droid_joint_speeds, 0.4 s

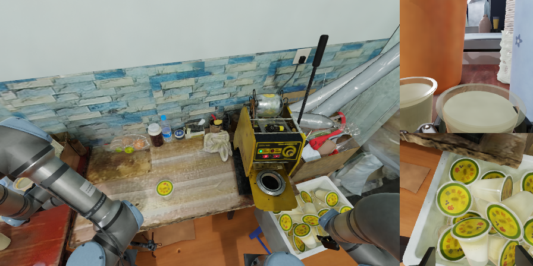R joints -147 -101 -146 -23 118 -90, 179 -585 85, 40 25 -88, 54 -84 0, 88. L joints -25 -128 -119 -125 -132 172, 205 855 106, -30 94 -14, 95 30 0, 75. Camera -67 -60 988, 67 4 -74, 4 -100 -2

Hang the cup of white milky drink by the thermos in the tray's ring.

[0.00, 0.00, 0.00, 0.00, 0.00, 0.00, 0.00, -0.15, 0.60, -0.46, -0.10, 0.26, 0.06, 0.61]
